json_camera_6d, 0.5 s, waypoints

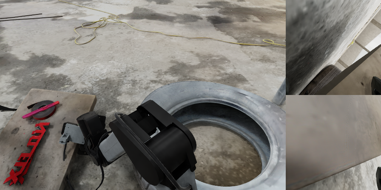R -201 130 764, -41 -11 91, 23 -97 -2, 96. L -509 110 816, 71 -1 71, -10 -99 8, 96. Camera 630, 0 -81 -59
{"right": {"position": [-0.201, 0.130, 0.764], "rotation": [-0.884, -0.195, -0.425, 0.225, -0.974, -0.021], "gripper": 0.096}, "left": {"position": [-0.509, 0.110, 0.816], "rotation": [-0.699, 0.132, 0.703, -0.102, -0.991, 0.085], "gripper": 0.096}}

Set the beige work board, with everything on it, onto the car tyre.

{"right": {"position": [-0.219, 0.109, 0.734], "rotation": [-0.881, -0.144, -0.450, 0.224, -0.966, -0.130], "gripper": 0.096}, "left": {"position": [-0.483, 0.088, 0.815], "rotation": [-0.592, 0.219, 0.776, -0.235, -0.967, 0.094], "gripper": 0.095}}
